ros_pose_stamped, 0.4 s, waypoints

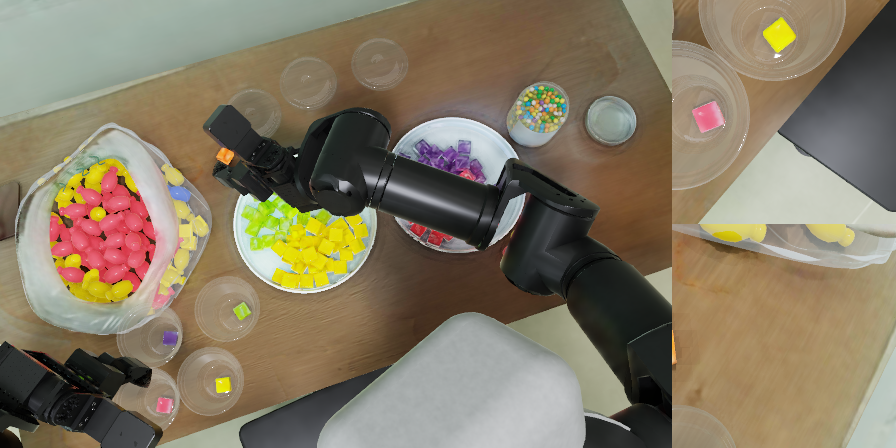R 577 59 29, 58 29 -76, 49 -87 3, 31. L 263 308 139, -14 -10 -98, -57 82 0, 43. Camera 165 47 1105, 21 -9 -97, -41 -91 0
right_pose: {position: {x: 0.5774, y: 0.0593, z: 0.0290}, orientation: {x: -0.908, y: -0.241, z: -0.336, w: 0.072}}
right_gripper: {position: 0.0311}
left_pose: {position: {x: 0.2631, y: 0.3077, z: 0.1393}, orientation: {x: 0.299, y: -0.950, z: 0.025, w: 0.084}}
left_gripper: {position: 0.0435}

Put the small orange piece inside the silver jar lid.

right_pose: {position: {x: 0.5857, y: 0.0623, z: 0.0138}, orientation: {x: -0.908, y: -0.243, z: -0.335, w: 0.070}}
right_gripper: {position: 0.0297}
left_pose: {position: {x: 0.2630, y: 0.3079, z: 0.1391}, orientation: {x: 0.299, y: -0.950, z: 0.024, w: 0.084}}
left_gripper: {position: 0.0449}
